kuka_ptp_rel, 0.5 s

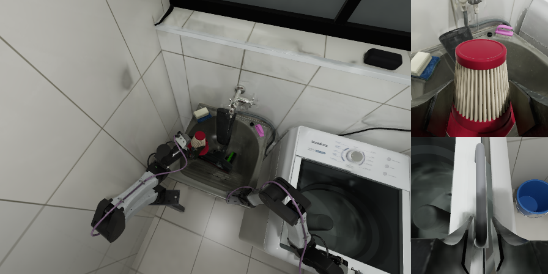R joints -141 95 42 26 -31 -7, -276 -558 88, -28 -88 -39, -93 35 -13, 24. L joints -31 47 18 28 19 1, 241 18 200, 63 -77 -2, -77 -63 0, 74. Camera -128 -37 970, 46 2 -89, 1 -100 -2

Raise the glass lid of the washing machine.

R: PTP_REL {A1 -0.25, A2 0.32, A3 -1.04, A4 1.32, A5 -0.12, A6 -0.17}
R: GRIP(23.8)
L: GRIP(40.4)
